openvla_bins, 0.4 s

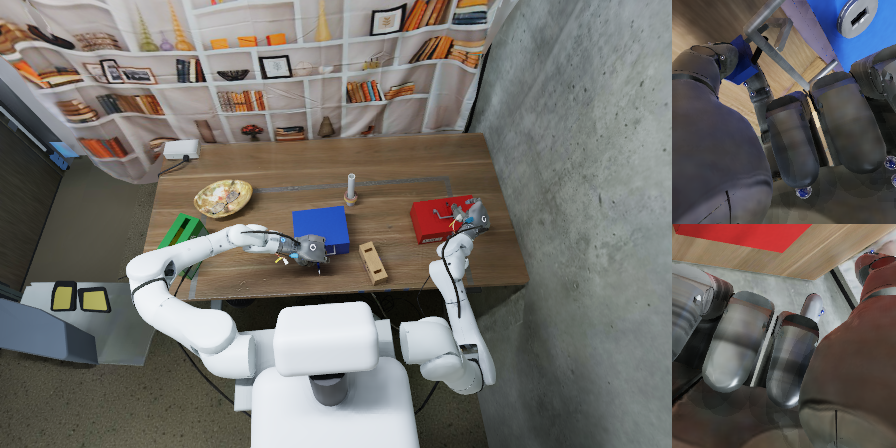R 443 -68 1329, -14 -23 96, -97 21 -9, 34, tips -56 -138 236, -55 -180 235, -27 -142 136, -6 -143 132, 16 -145 129. L -66 140 1367, 7 31 95, 95 -30 3, 3, tips -42 163 220, -43 176 223, -21 153 128, 0 156 123, 20 157 118. Camera 1345, -1 -47 -88

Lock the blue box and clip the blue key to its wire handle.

128 129 128 128 128 128 96 128 128 128 128 128 128 128 128 128 128 128 128 128 128 128 128 130 122 128 128 128 0 128 128 128 128 128 128 128 128 128 128 128 128 128 128 128
